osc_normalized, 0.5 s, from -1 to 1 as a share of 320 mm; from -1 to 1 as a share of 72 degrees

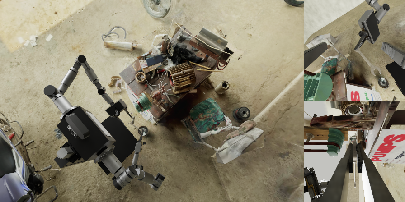R 275 -204 117, 84 54 -1, 0 -1 -100, 5. L 243 -58 265, 0 -90 -43, -83 24 -50, 92. Camera 260 -331 1746, 16 17 -97, 73 -68 0

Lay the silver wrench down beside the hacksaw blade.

[0.000, 0.000, 0.000, 0.000, 0.000, 0.000, 1.00, 0.006, 0.051, -0.216, 0.075, 0.278, 0.253, -1.00]
